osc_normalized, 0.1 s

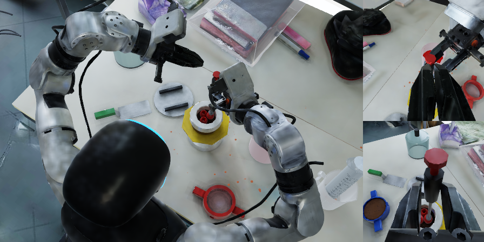R 327 -3 245, 43 79 -43, 88 -48 0, 17. L 315 37 323, 39 -81 -44, -90 -43 0, 0. Camera -79 -151 927, 39 22 -89, 50 -87 0

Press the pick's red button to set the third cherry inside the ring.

[0.000, 0.000, 0.000, 0.000, 0.000, 0.000, 1.00, 0.024, -0.045, -0.032, 0.000, 0.000, 0.000, 0.99]
